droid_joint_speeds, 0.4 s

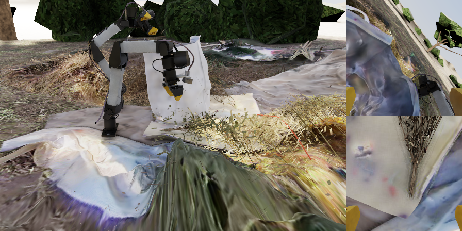R joints -22 100 103 -84 -6 -35, 328 -369 226, 19 3 -98, 24 -97 1, 93. L joints 19 56 92 -35 60 -51, 234 186 540, 76 -64 0, -41 -48 77, 93. Camera 210 -1986 628, 7 95 -29, 100 -7 1

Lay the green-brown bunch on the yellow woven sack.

[0.00, -0.01, -0.02, 0.01, 0.00, 0.00, 0.00, 0.00, 0.00, 0.00, 0.00, 0.00, 0.00, 0.00]
